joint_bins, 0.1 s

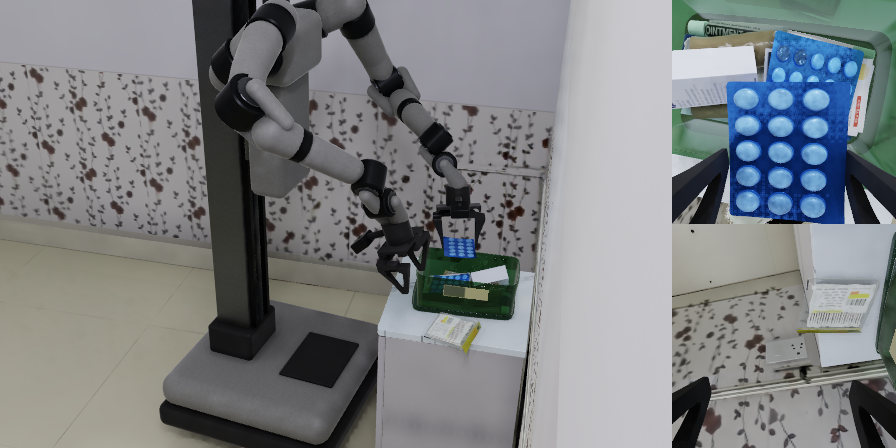R joints -45 67 -71 -109 -75 -25 -36, 435 -231 178, 32 4 -95, 8 100 6, 88. L joints -19 32 -49 -109 -13 57 -42, 468 36 126, 18 -31 -93, -95 -30 -8, 72. Torso joints 483. Base. Camera 844 -1651 1091, -33 82 -47, 93 38 0

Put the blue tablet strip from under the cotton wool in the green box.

128 128 128 128 128 128 128 254 124 121 123 135 122 128 127 193 128 128 128 128
